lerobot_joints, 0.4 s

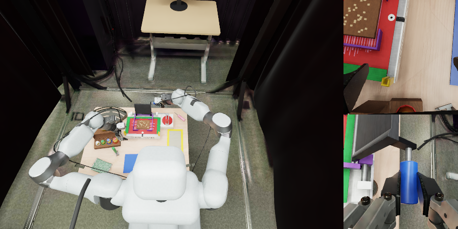R joints 23 74 -73 57 39 -12 -35, 692 94 177, 36 54 -76, 90 2 44, 20. L joints 11 -17 33 -97 -25 23 62, 439 284 149, 12 -43 -89, -97 -23 -2, 95. Camera -104 -27 1366, 51 0 -86, 3 -100 2
{"right_j1.pos": 22.7, "right_j2.pos": 73.6, "right_j3.pos": -73.2, "right_j4.pos": 57.0, "right_j5.pos": 39.0, "right_j6.pos": -12.2, "right_j7.pos": -34.6, "right_grip.pos": 20, "left_j1.pos": 10.9, "left_j2.pos": -16.6, "left_j3.pos": 32.6, "left_j4.pos": -96.7, "left_j5.pos": -25.0, "left_j6.pos": 23.4, "left_j7.pos": 62.4, "left_grip.pos": 95}

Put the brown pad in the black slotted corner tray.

{"right_j1.pos": 22.7, "right_j2.pos": 73.5, "right_j3.pos": -73.2, "right_j4.pos": 57.1, "right_j5.pos": 39.0, "right_j6.pos": -12.3, "right_j7.pos": -34.5, "right_grip.pos": 8, "left_j1.pos": 3.0, "left_j2.pos": -27.6, "left_j3.pos": 34.8, "left_j4.pos": -91.6, "left_j5.pos": -15.2, "left_j6.pos": 29.2, "left_j7.pos": 70.3, "left_grip.pos": 96}
